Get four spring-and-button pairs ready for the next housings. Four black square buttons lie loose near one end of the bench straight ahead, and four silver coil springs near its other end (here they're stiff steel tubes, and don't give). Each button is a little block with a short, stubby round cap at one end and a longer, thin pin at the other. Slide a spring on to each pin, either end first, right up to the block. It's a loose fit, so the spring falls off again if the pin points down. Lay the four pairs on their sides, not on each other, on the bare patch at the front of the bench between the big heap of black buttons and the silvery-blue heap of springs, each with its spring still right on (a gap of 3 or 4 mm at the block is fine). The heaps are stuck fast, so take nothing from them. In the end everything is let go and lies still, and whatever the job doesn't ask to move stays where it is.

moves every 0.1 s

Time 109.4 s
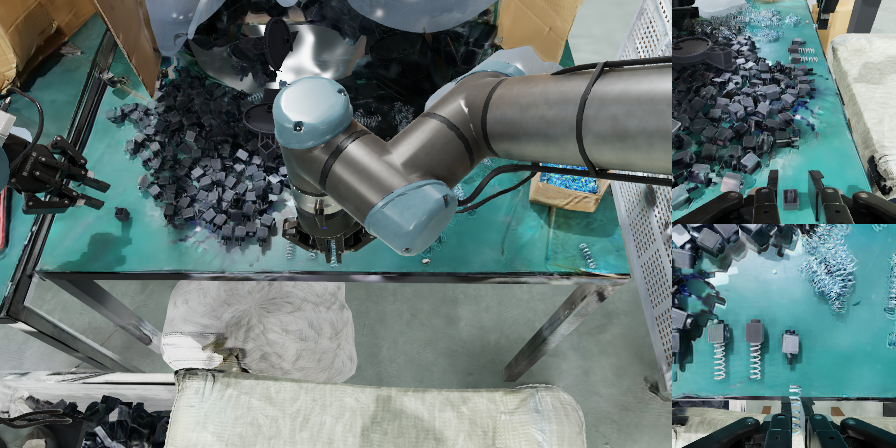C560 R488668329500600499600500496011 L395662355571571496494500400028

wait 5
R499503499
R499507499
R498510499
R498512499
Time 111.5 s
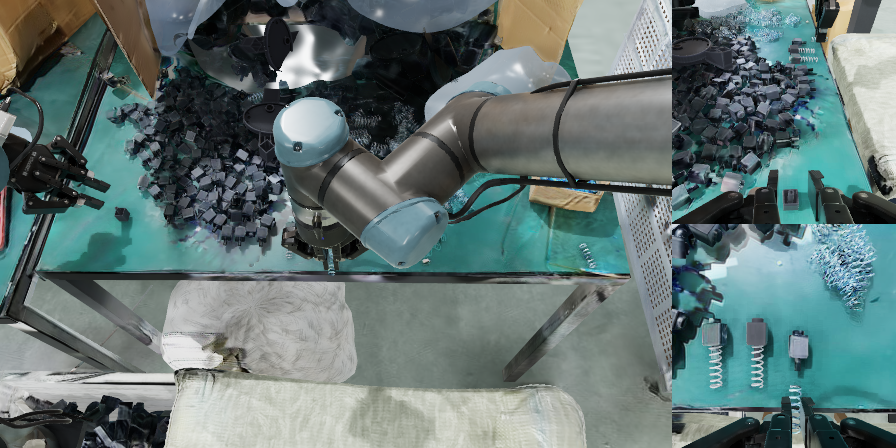C560 R487675329500600500600500496011 L395662355571571496494500400028

R502506500
R502505500
R502504501
R503504502
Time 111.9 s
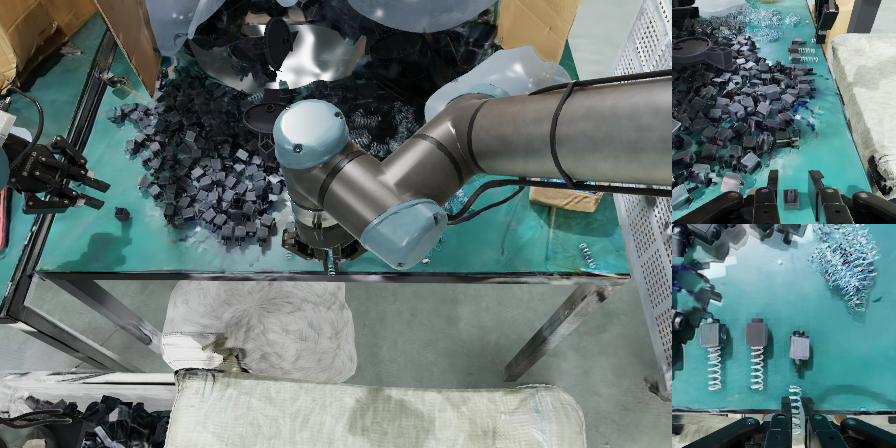C560 R487676329500600499600500496011 L395662355571571496494500400028

R503504503
R502503502
R502502503
R502502503
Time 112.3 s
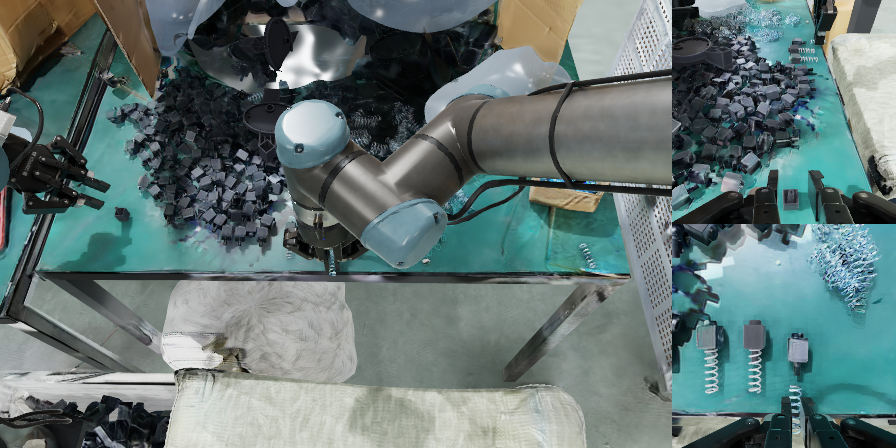C560 R487677330500600499600500496011 L395662355571571496494500400028

R501501504
R501500504
R501500503
R501500502
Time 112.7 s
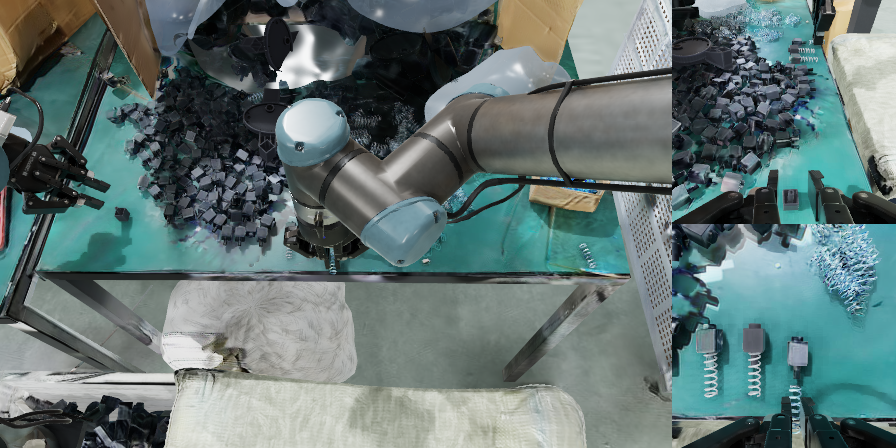C560 R487677331500600499600500496011 L395662355571571496494500400028

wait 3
R501501502500501499490
R501501504
R501501506 L501506500
R500501507 L502512501500498500500
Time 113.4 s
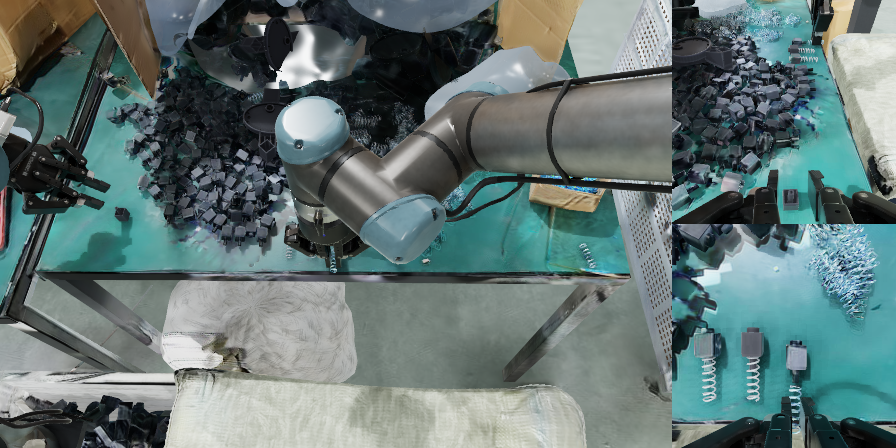C560 R487677332500600499600499496011 L395662355571571496494500400028

R500501507 L502516501
R500501506 L502518501500497500500
R500500506 L502518500
R500500505 L502517500
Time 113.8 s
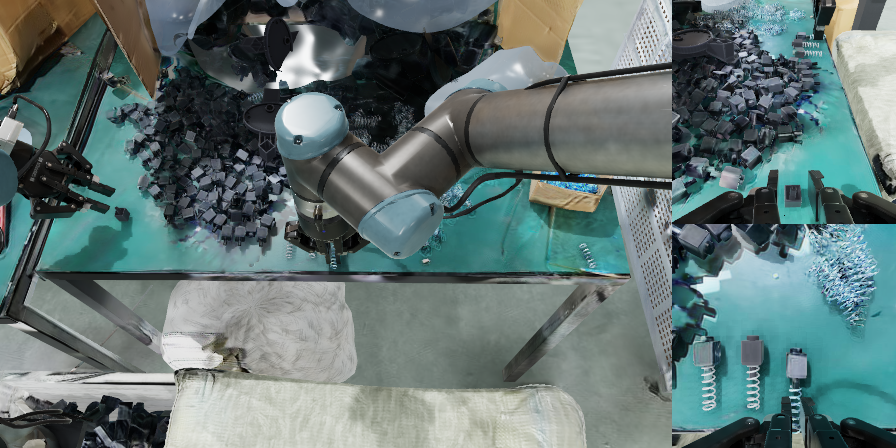C560 R487677333501600499600499495011 L396666356571571498496500400028

R500500505 L501516500
R500500505 L501514500
R501500504 L501513500
R501500504 L501512500
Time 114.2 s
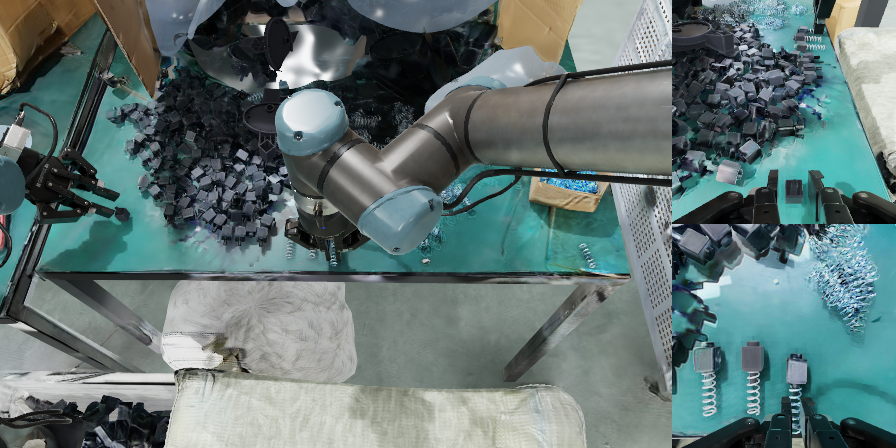C560 R487677334501600499600499495011 L396669356571571498497500400028

R501499503 L500511500
R500499503 L500510499
R500499502 L500509499
R500499502 L500508499
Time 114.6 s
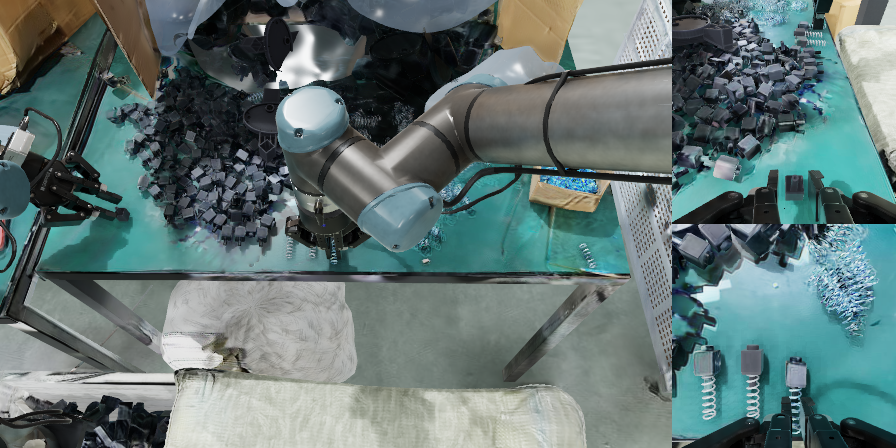C560 R487677335501600499600499495011 L396672356571571498497500400028

R500499502 L500507500
L500506500
R500500502 L500506500
R500500502 L500505500
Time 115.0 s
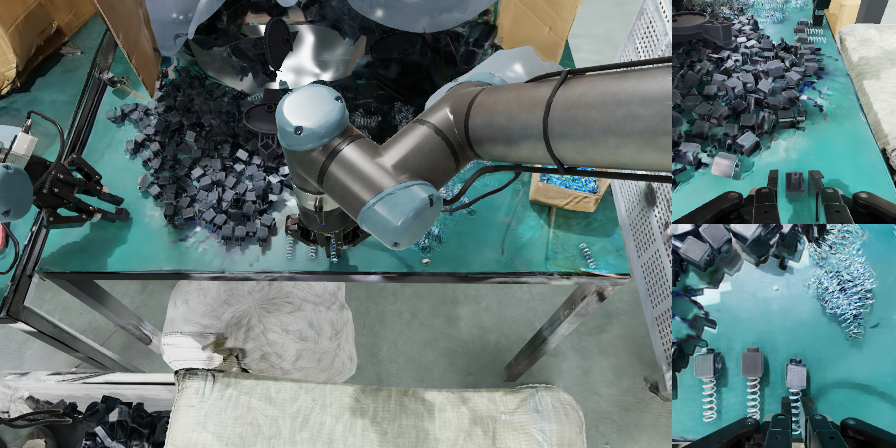C560 R487677336501600499600499495011 L396673356571571498497500400028

R500500503 L500505500
R500500503 L500505500
R500500503 L500505499
R500500503 L500505499
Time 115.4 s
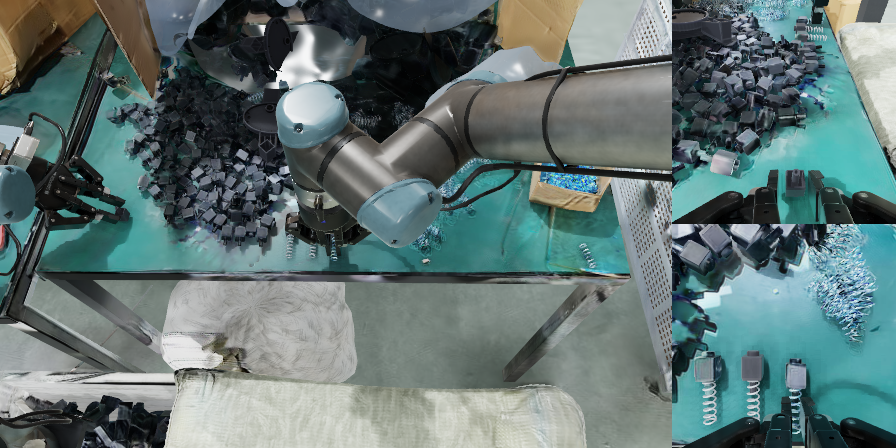C560 R487677336501600499600499495011 L396674356571571498497500400028

R500500503 L500504499
R500500503 L500504500
R500500503 L500503500
R500500503 L500503500
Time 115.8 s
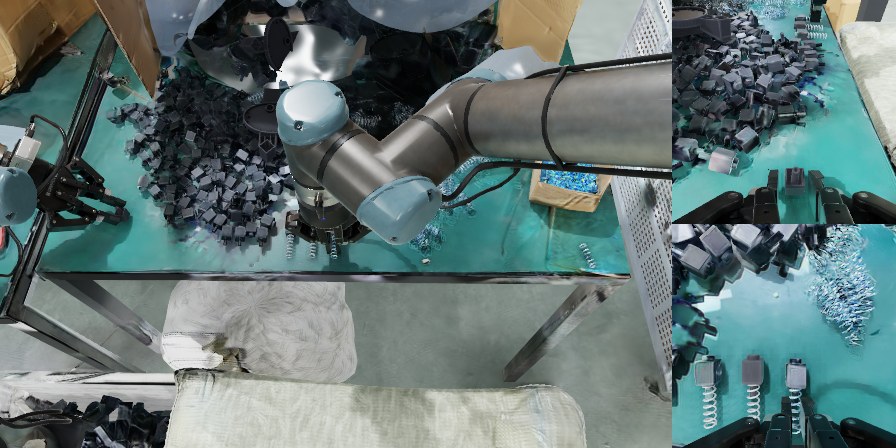C560 R487677337501600499600499495011 L396675356571571498497500400028

R500500503 L500503500
R501500503 L500503500
R501500502 L500502500
R500500501
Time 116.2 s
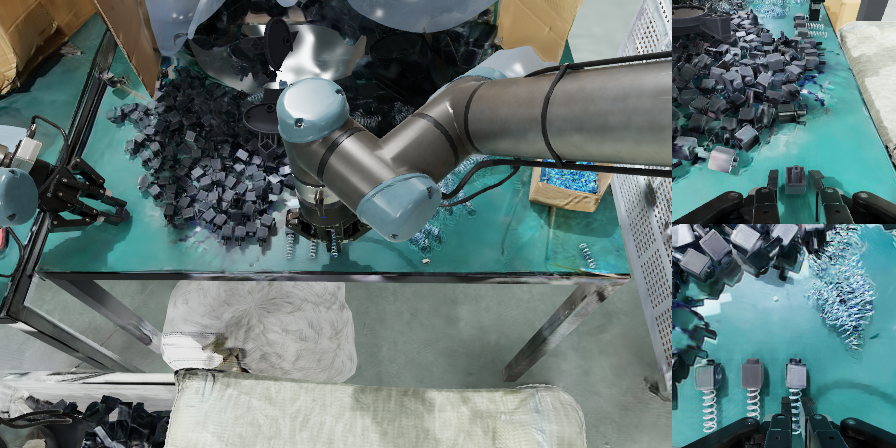C560 R488677338501600499600499495011 L396676356571571498497500400028

R500501501
hold
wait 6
L500500500500500500472
L500500500500500500472
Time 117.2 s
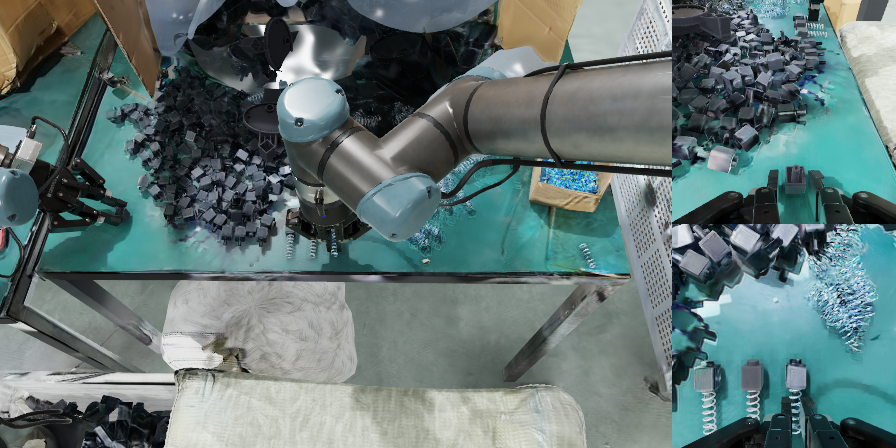C560 R488677338501600499600499495011 L396676356571571498497500400028

L500500500500500500472
hold
L500500500500500500481
L500500500500500500484
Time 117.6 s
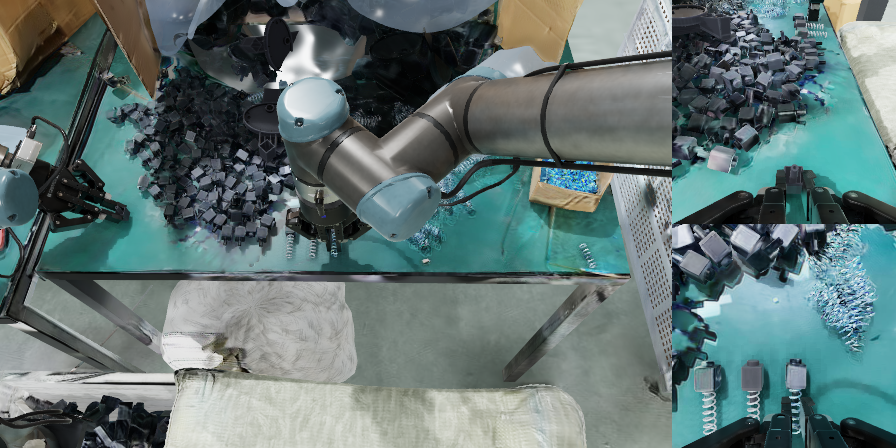C560 R487677338501600499600499495011 L396676356571571498497500400016

L500500500500500500484
L500500500500500500484
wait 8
R500500499500500500514 L500494500500500505490
R500500499500500500513 L500489500500500511490
R500500499500500500513 L499485500500500514490
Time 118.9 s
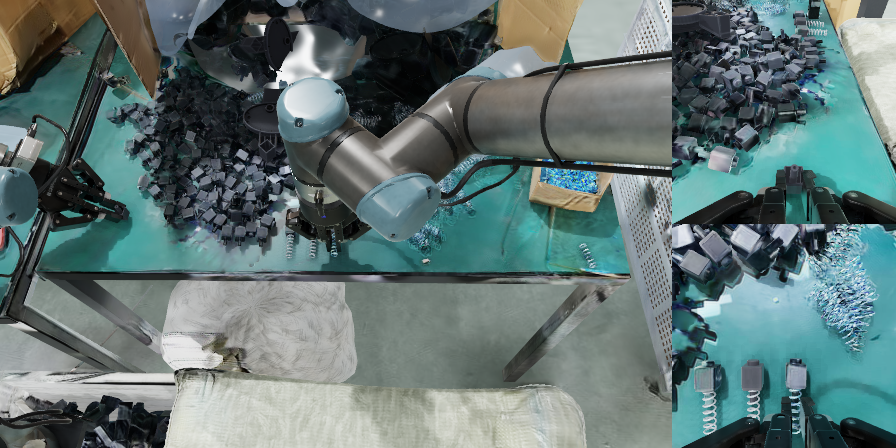C560 R487677338501600499600499495015 L396675356568573498497500400016

R500500500500500500513 L499481500500500517490
R500499500 L499479500501500517490
L499477500501500518490
L499478500501500516490
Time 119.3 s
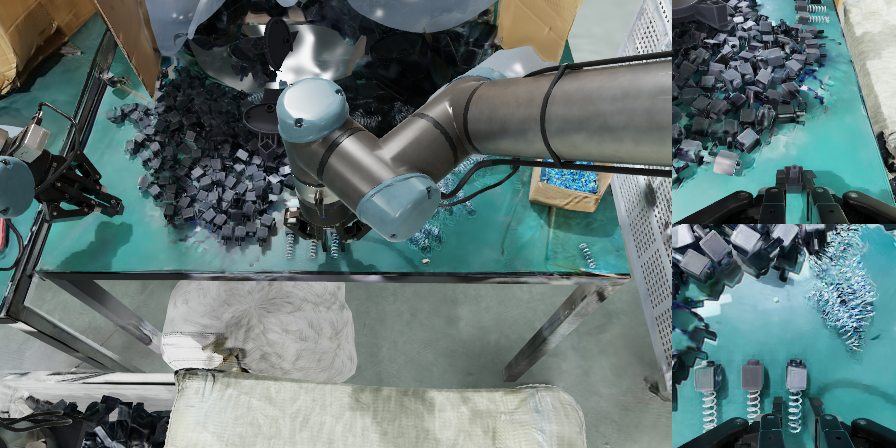C560 R487677338501600499600499495024 L395671356559581498497500400016

L499478500501500516490
L499477500501500515490
L499476501501500516490
L499477500501500515490
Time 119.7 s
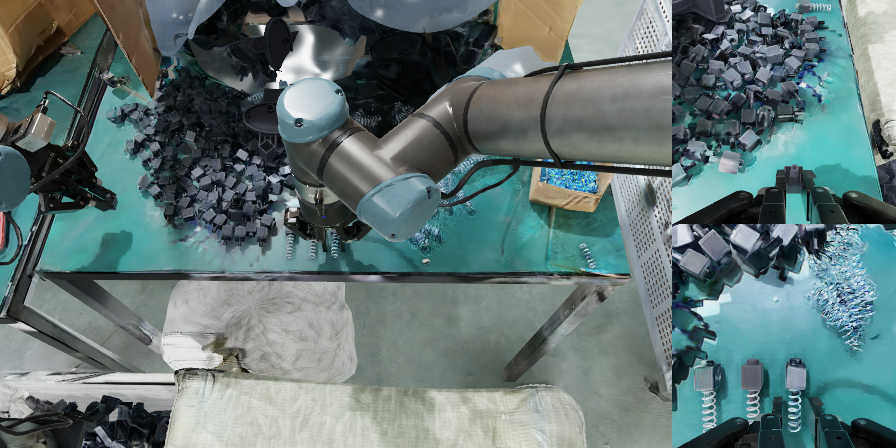C560 R488677338501600499600499495024 L395665355546589498497500400016

R500493500 L499476500501500515490
R500488500 L499476500501500516490
R500482500 L499476501501500516490
R500481501 L499478501501500515490
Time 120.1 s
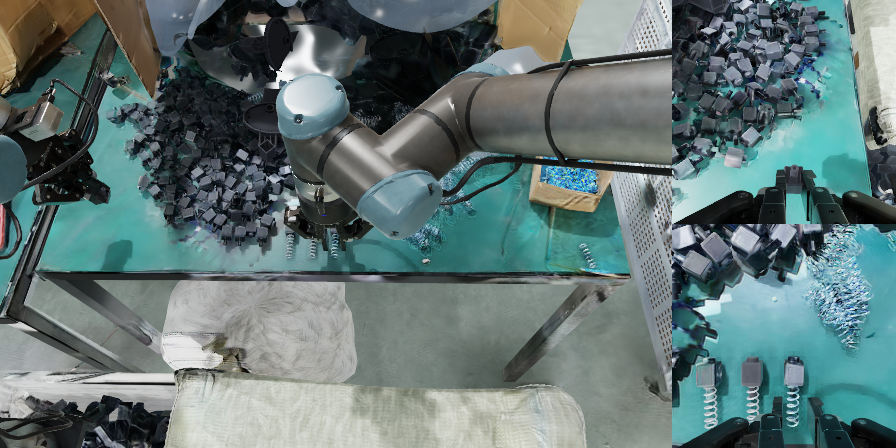C560 R488675338501600499600499495024 L395660355534594499497500400016

R499478501 L499480501501500515490
R499477501 L499482501501500514490
R499476501 L499483501501500514490
R499475501 L499484501501500513490
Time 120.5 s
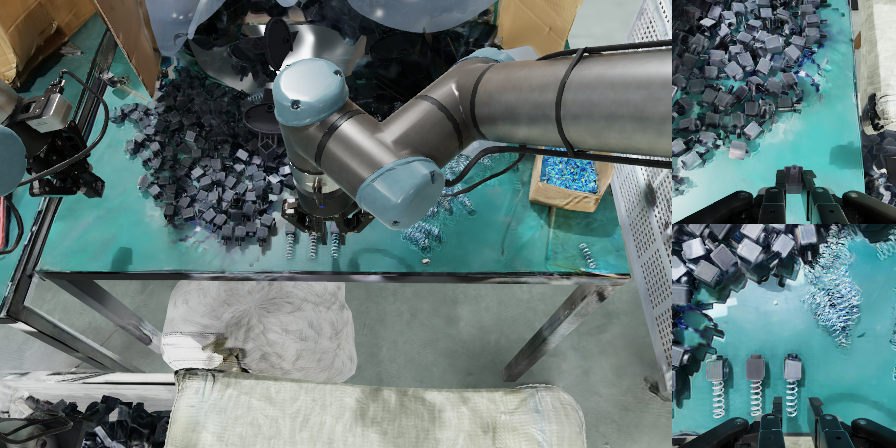C560 R488670338501600499600499495024 L394656355523597499497500400016

R499476501 L499485501501500512490
R499476501 L499484501501500515490
R499476501 L499483500501500519490
R499479501 L499484500501500518490
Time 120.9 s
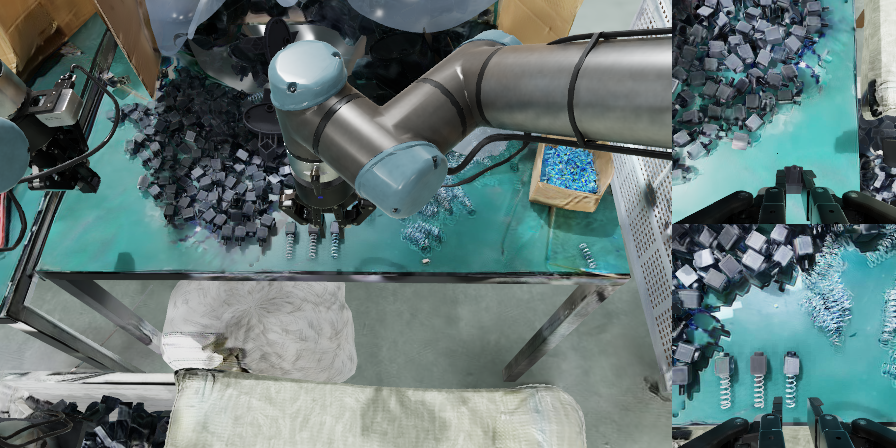C560 R488664338501600499600499495024 L394652355510599500497500400016

R499485501 L499488500501500514490
R499490501 L500491501501500509490
R499494501 L500495501500500505490
R499497501 L500497501
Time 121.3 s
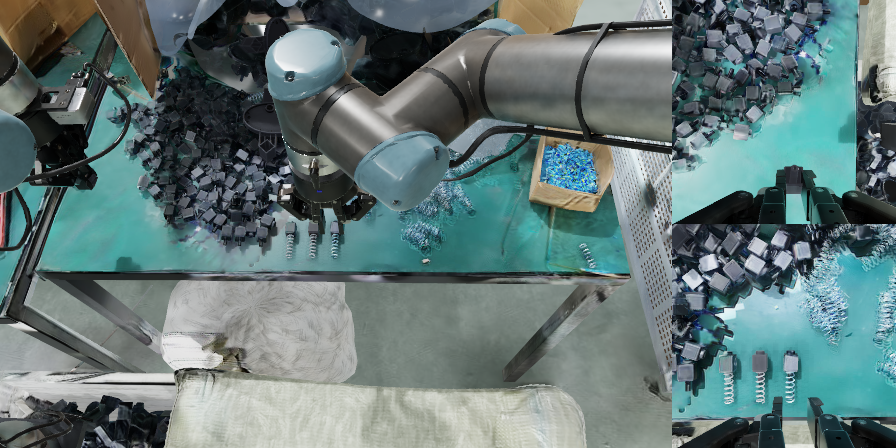C560 R488661338501600499600499495024 L394650355501600500497500400016

R499498501 L500498501
R499499501
hold
R504499503
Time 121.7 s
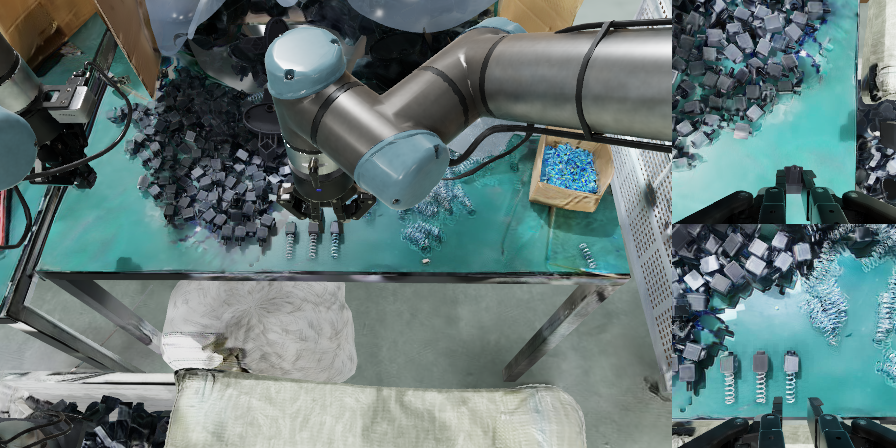C560 R488661338501600499600499495024 L394650356500600500497500400016

R519499509
R541498517500498500500
R569499524500496500500
R596500527500493500500
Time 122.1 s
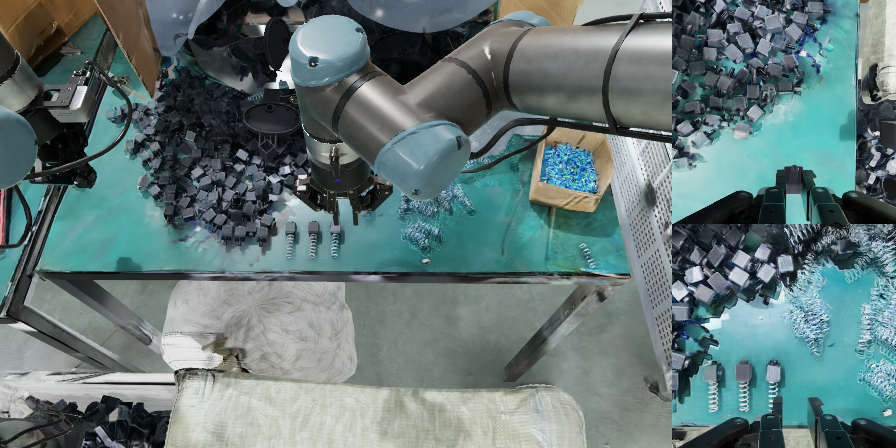C560 R496660342501600500600499497024 L394650356500600500497500400016

R619501526500492500500
R637503521500490500500
R610504513500492500500
R617506504500492500500
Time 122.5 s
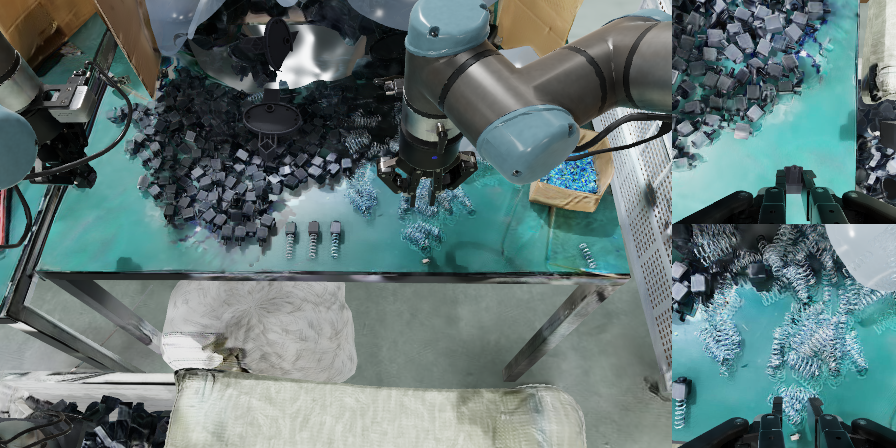C560 R524660348500600500600500504024 L394650356500600500497500400016

R621509493500491500500
R630512482499490500500
R603511482499492500500
R601513473499492500500
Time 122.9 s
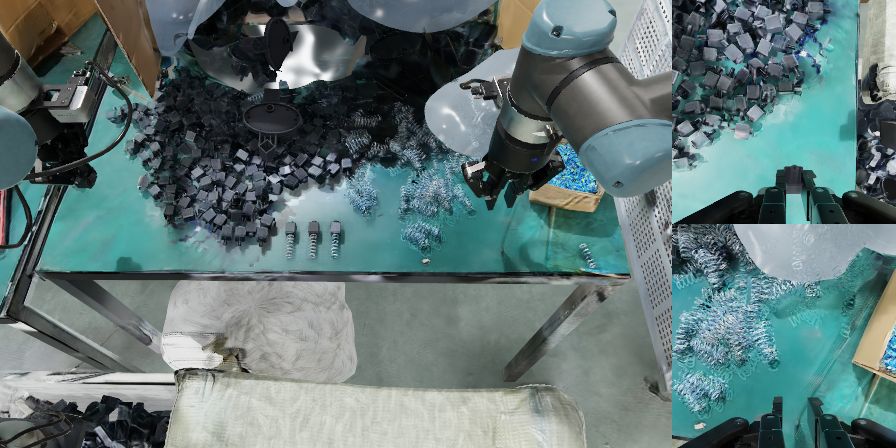C560 R553662346501600500599500511024 L394650356500600500497500400016

R594516466500492500500
R591518460500492500500
R583519458500492500500
R568517460500493500500
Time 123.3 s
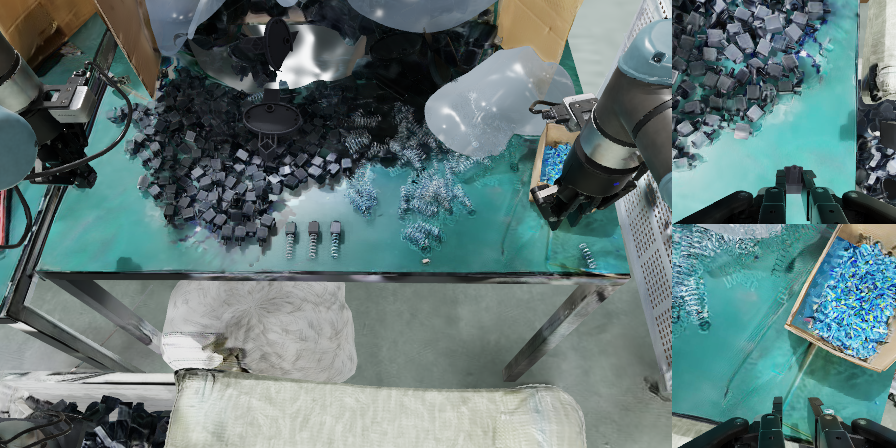C560 R574665338501600500598500518024 L394650356500600500497500400016

R549514468500495500500
R531510477499496500500
R518507486
R509505491
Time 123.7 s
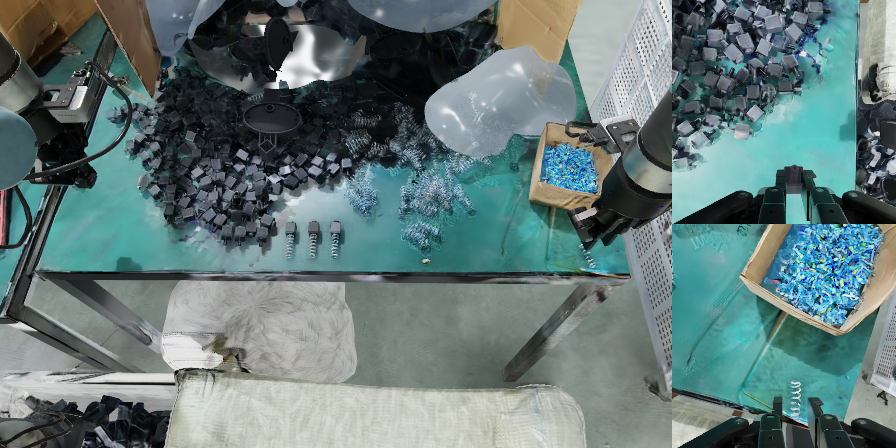C560 R583667332501600500598499521024 L394650356500600500497500400016

R505503495
R502503496
R501502497
R501502498
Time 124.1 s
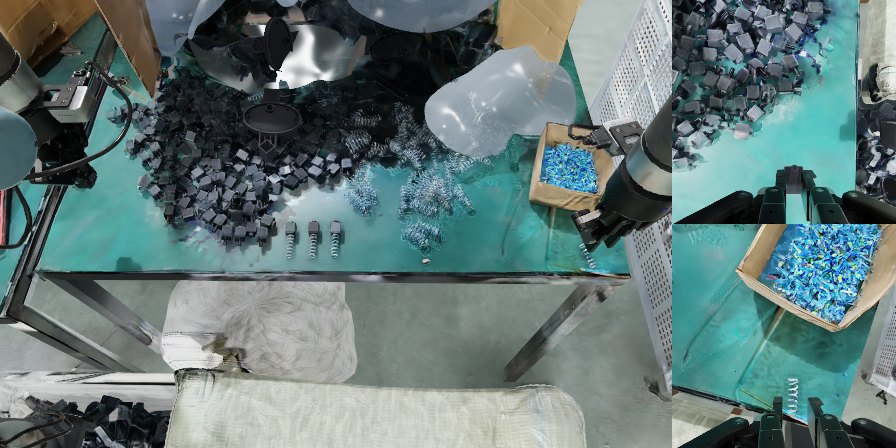C560 R584668331501600499598500522024 L394650356500600500497500400016

R501502498
R501502498
R500502498
R500502498
R500502498
R500502498
R500502498
R500502498
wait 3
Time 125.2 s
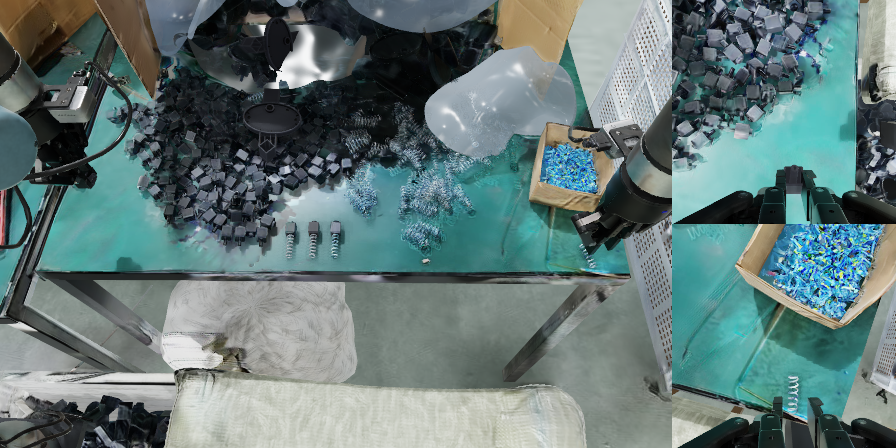C560 R584668331501600499598500522024 L394650356500600500497500400016

L504501502501502501490
L513504507503508503490
L529509514505517506490
L549516521508528511490
L572521526512539515490
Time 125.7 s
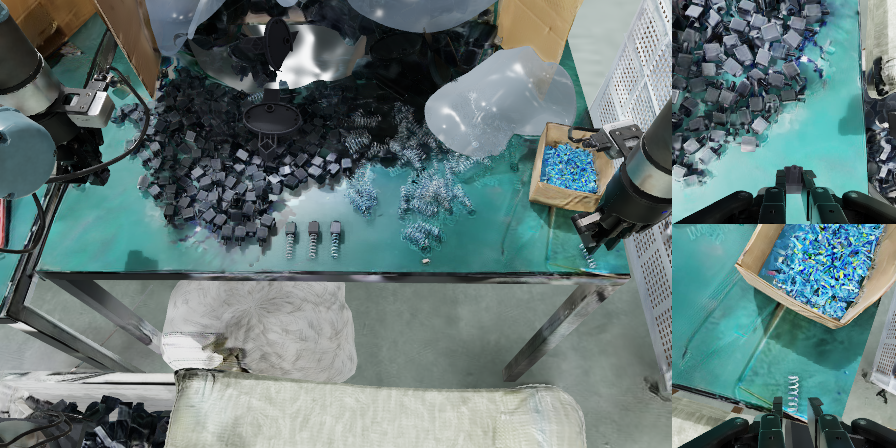C560 R584668331501600499598500522024 L400652358496600504484503401016

L595524528515548519490
L618525526519556521490
L598519518515545517490
L612518510517548518490
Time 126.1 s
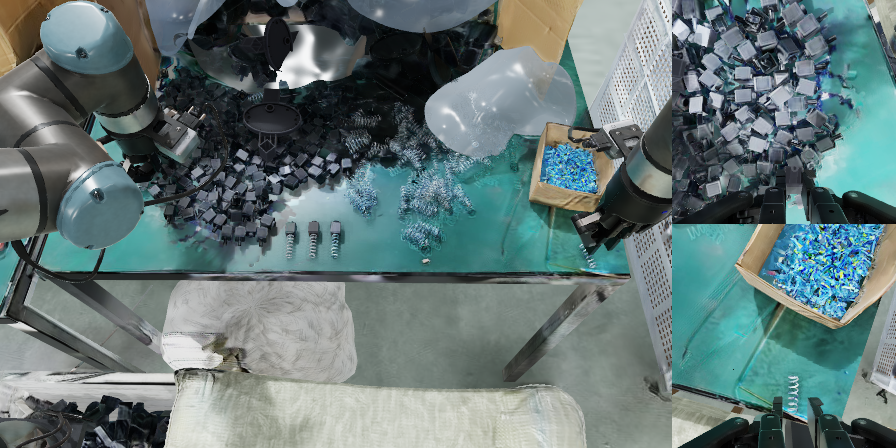C560 R584668331501600499598500522024 L423657365485597521445509417016

L625517499520551518490
L602513496516541514490
L617512484519545515490
L625510471521547516490
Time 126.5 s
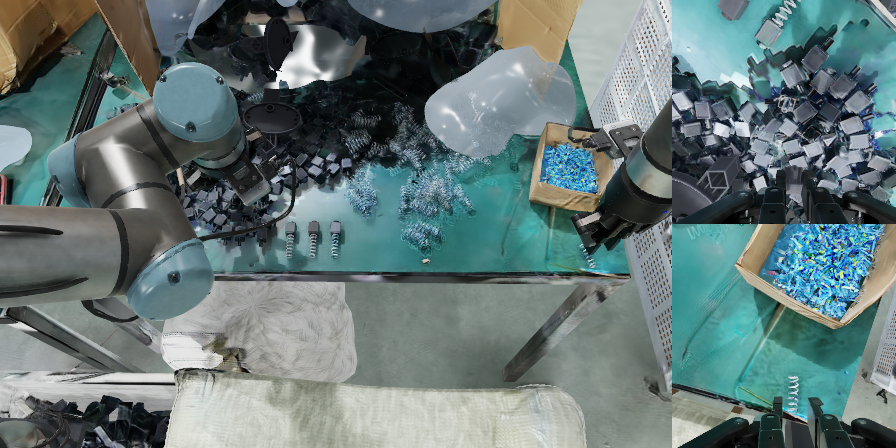C560 R584668331501600499598500522024 L450661365484590541417510445016

L600507473517537513490
L607506462519539513490
L605505453519538512490
L604503446520538511490
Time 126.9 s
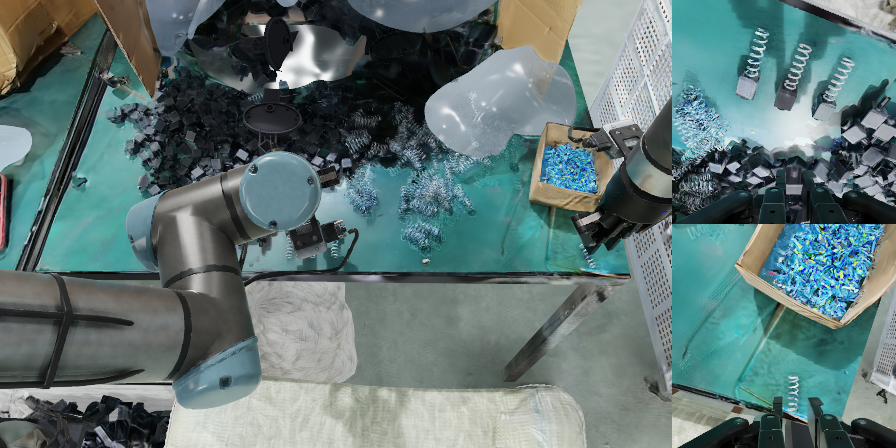C560 R584668331501600499598500522024 L473662358490582556404507472016

L593502446518534510490
L572501454514526507490
L547501468510517505490
L527501480506510503490
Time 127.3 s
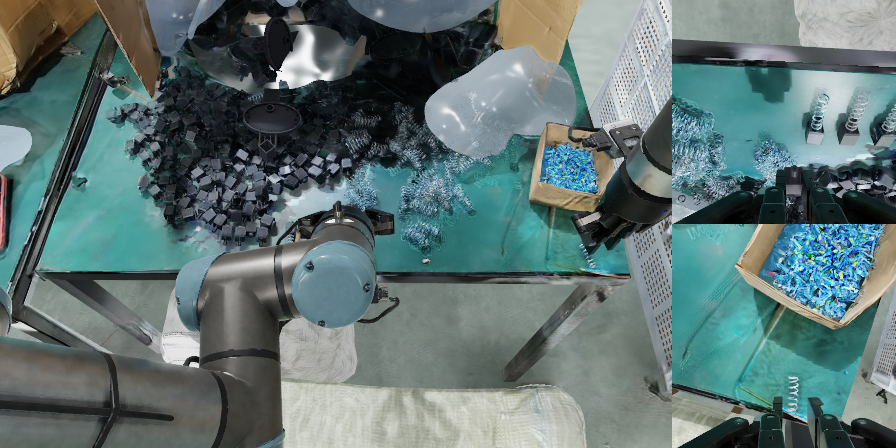C560 R584668331501600499598500522024 L494663346500573568400501499016

L514501490503505501490
L507500495501503501490
L503500498
hold
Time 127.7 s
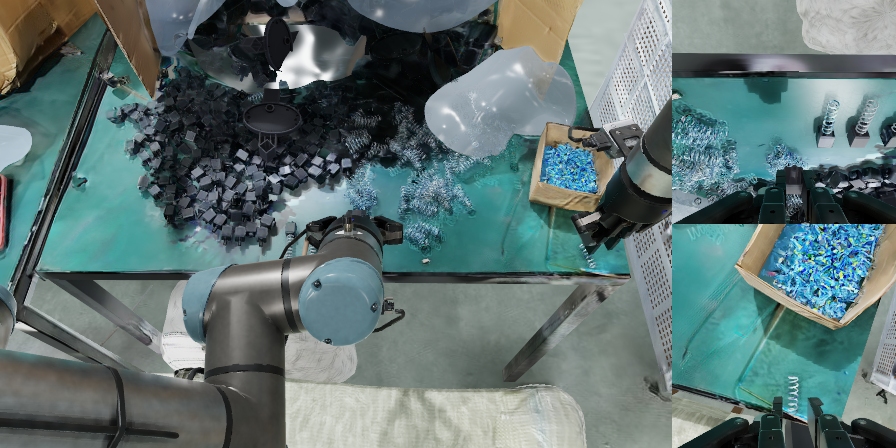C560 R584668331501600499598500522024 L497663344503571570400500504016

hold
hold
L501506499
L501511500
L501515500
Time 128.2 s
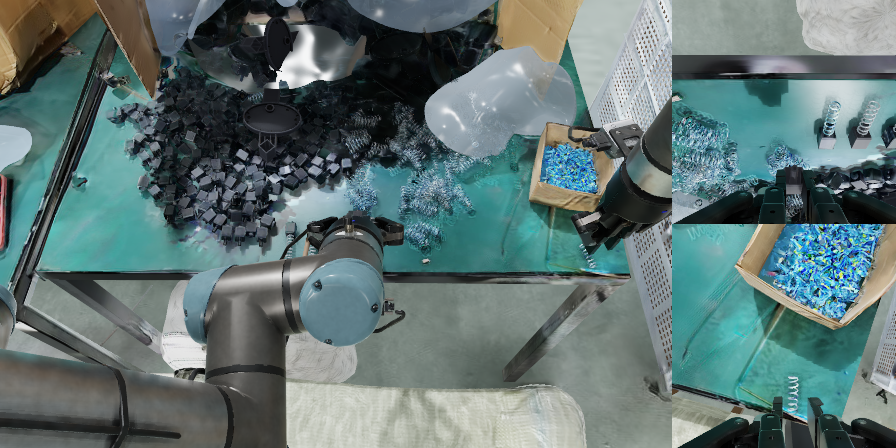C560 R584668331501600499598500522024 L498663344503571570400500504016

L500514500
R500504500 L499514500
R500507500 L499513500
R500510500 L499513500
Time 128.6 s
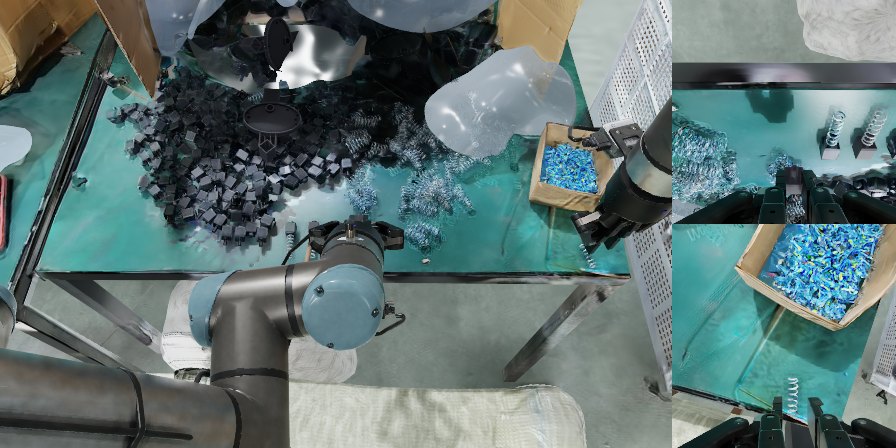C560 R584668331501600499598500522024 L498667344503571570400500504016

R500513499 L499512500
R500513498 L499512500
R500511498 L499509500
R500511498 L499509500
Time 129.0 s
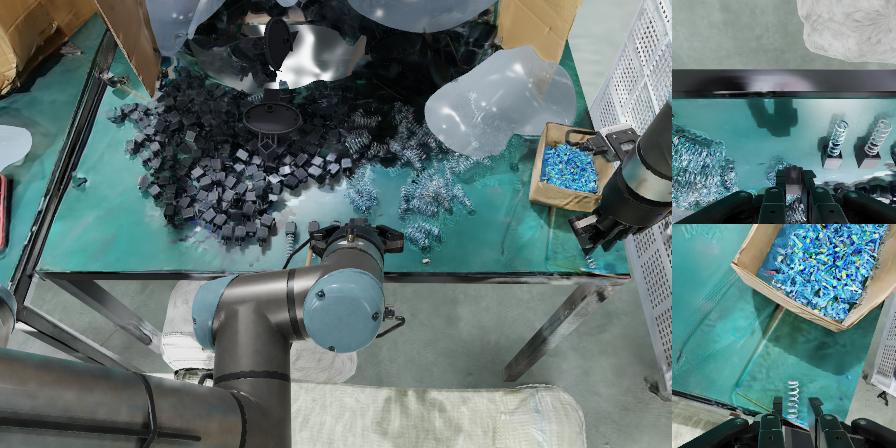C560 R584671331501600500598500522024 L498669344503571570400500504016

R500510498 L499509500
R500510498 L499509500
R500510498 L499509500
R500509498 L499508500
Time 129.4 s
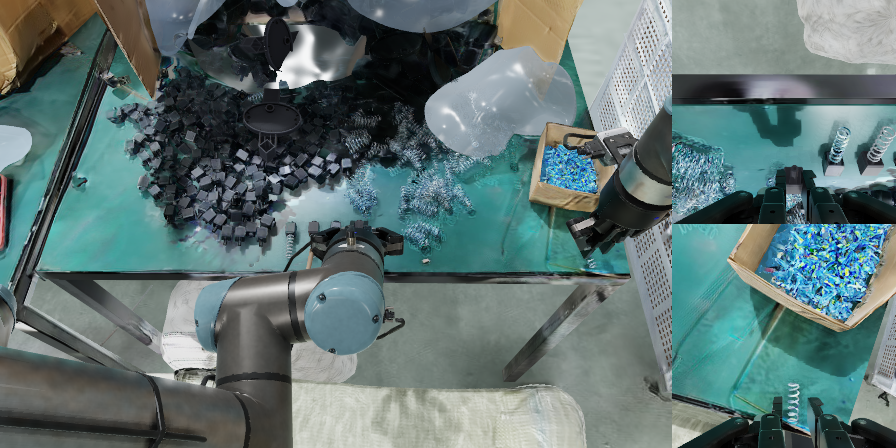C560 R584673331501600500598500522024 L498671344503571570400500504016

R500508498 L499508500
R500508498 L499507500
R500507498 L499506500
R500506498 L499505500
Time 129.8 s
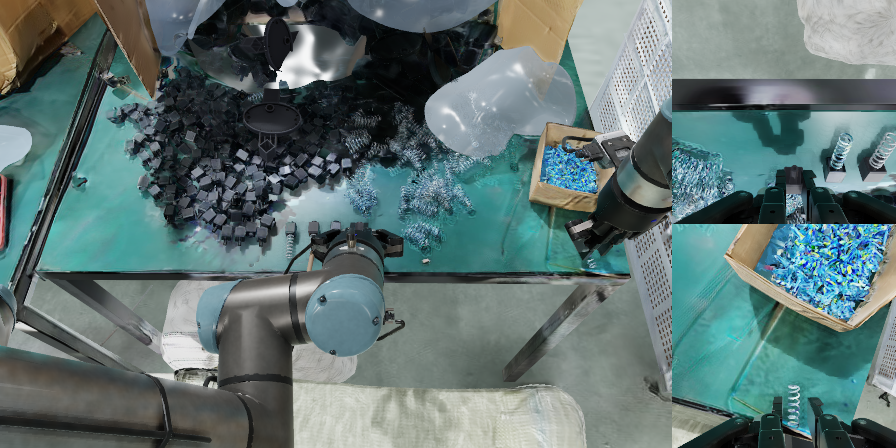C560 R584674332501600500598500522024 L498672344503571570400500504016

R500506498 L499505500
R500506498 L498505500
R500506497 L498505500
R500506497 L498506500
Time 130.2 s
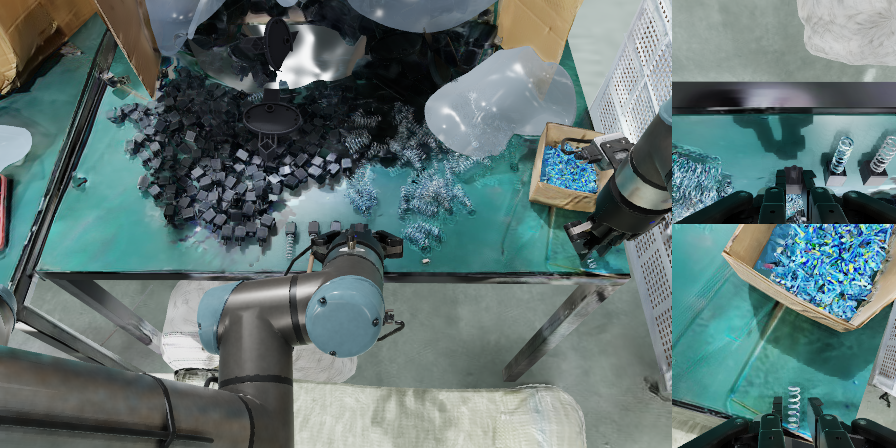C560 R584675332501600500598500522024 L498673344503571570400500504016

R500506497 L499506500
R500506498 L499506500
R500506498 L499505500
R500506498 L499505500
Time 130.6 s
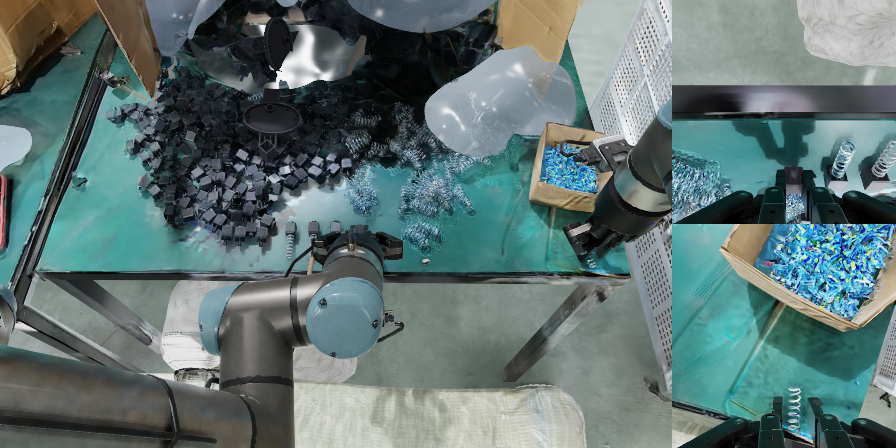C560 R584676331501600500598500522024 L498674344503571570400500504016

R500506498 L499505500
R500505498 L499504500
R500504498 L499503500
R500503498 L499502500
